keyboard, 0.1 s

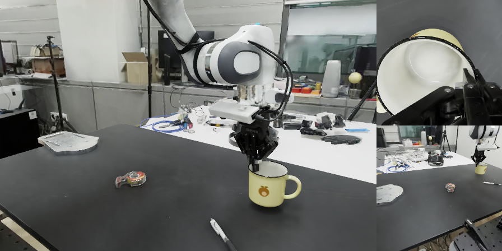R 173 305 627, 4 100 -7, -56 8 83, 4. Camera 399, 0 29 96, 100 0 0

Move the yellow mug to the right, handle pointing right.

> d2 f2 e1 x4
